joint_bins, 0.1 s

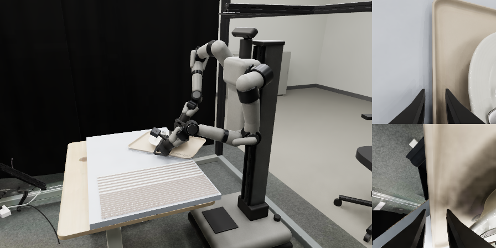R joints -49 79 -105 -126 -63 31 -32, 267 -244 19, 43 -7 -90, 63 74 24, 24. L joints 20 5 -23 -125 -16 56 -33, 439 -47 22, 49 -63 -60, -63 -73 26, 23. Camera 709 1176 627, -31 -89 -34, -94 33 0

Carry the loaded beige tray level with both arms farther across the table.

128 128 129 128 129 126 129 61 128 128 128 128 128 128 128 61
